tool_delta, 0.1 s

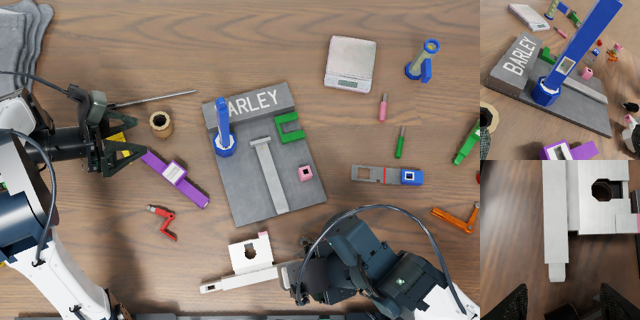R 113 857 91, -53 84 12, -20 -26 95, 47. L -189 785 317, 94 26 23, 33 -50 -80, 90. Camera 925, 0 95 33, 100 0 0

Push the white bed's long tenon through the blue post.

R501496502503501499501 L500500500500500500501
